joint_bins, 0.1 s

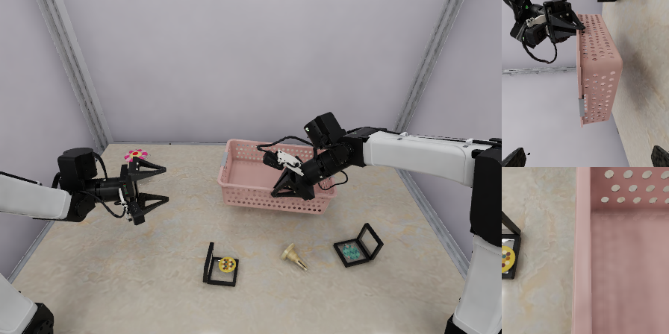R joints 34 106 84 -34 -37 -40, 328 -60 158, 4 75 -67, 100 -7 -2, 10. L joints -3 92 37 37 71 107, 330 223 174, 26 -96 -10, -2 10 -99, 96. Camera -170 11 650, 77 -1 -64, 0 -100 2

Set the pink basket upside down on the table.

129 131 135 120 125 120 0 128 128 128 128 128 128 255
